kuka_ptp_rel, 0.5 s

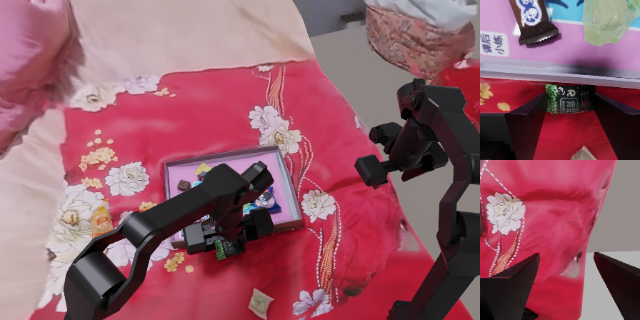R joints -63 106 88 -74 0 -24, 321 -402 108, -3 0 -100, 14 -99 -1, 69. L joints 3 131 105 -67 0 -58, 266 -27 18, -3 3 -100, 11 -99 -3, 53. Camera -57 -3 803, 57 -9 -82, -15 -99 0

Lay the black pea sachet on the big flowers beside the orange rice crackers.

R: GRIP(70.4)
L: PTP_REL {A1 9.64, A2 -9.19, A3 -1.71, A4 -7.58, A5 -0.40, A6 9.66}
L: GRIP(49.7)
